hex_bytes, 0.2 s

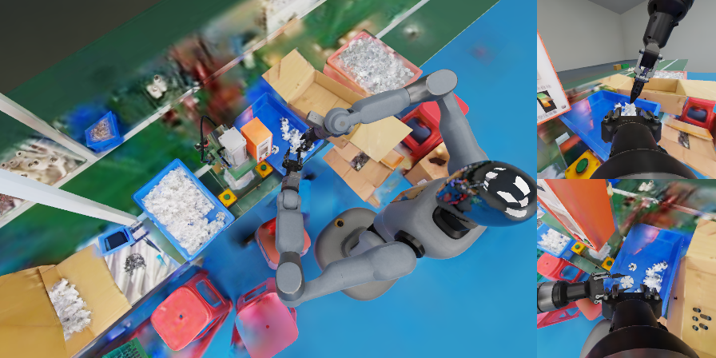R 142 1160 513, -38 92 8, 35 7 93, 61. L 124 1201 509, 13 35 93, 98 12 -18, 40. Camera 1373, 0 96 29, 100 0 0

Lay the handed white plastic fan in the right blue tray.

7FA7F180A8097FC7FB6A58108018017F9805807AC6
